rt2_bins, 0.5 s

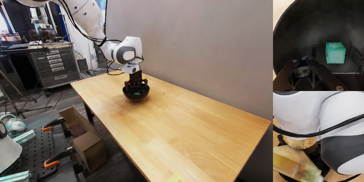R 646 121 28, -1 0 -100, 94 -34 -1, 64. Camera 274 -526 440, 44 77 -46, 85 -52 -6

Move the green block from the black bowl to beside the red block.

0 129 128 128 128 129 128 255
